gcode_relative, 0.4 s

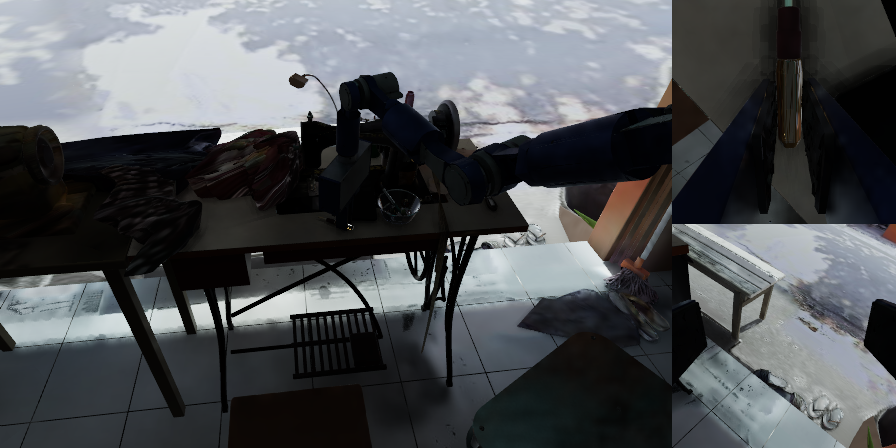R 391 -402 125, 93 -1 -36, 10 -95 29, 86. L 591 343 17, 6 -2 -100, 48 -87 5, 12. Camera -26 785 659, 63 -43 -65, -56 -83 0

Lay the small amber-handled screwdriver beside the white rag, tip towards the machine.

T2 G91 G1 X-2.4 Y0.4 Z28.7 A-0.1 B-0.4 C0.0 S0.0
